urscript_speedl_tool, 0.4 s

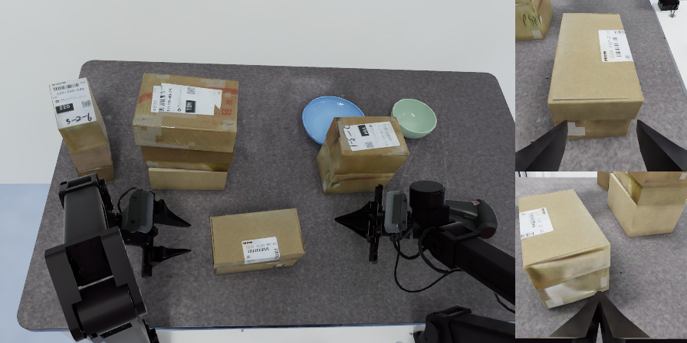R 267 770 384, -89 40 23, 21 -8 97, 0. L -63 770 327, 88 46 11, 9 6 -99, 52. Camera 911, 9 84 54, 99 -11 0

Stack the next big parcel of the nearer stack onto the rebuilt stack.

speedl(in_tool([-0.003, -0.016, 0.014, 0.03, 0.04, -0.01]), a=5) # right
rq_move(255) # right
speedl(in_tool([-0.033, -0.005, -0.010, 0.09, 0.06, -0.05]), a=5) # left
rq_move(109) # left
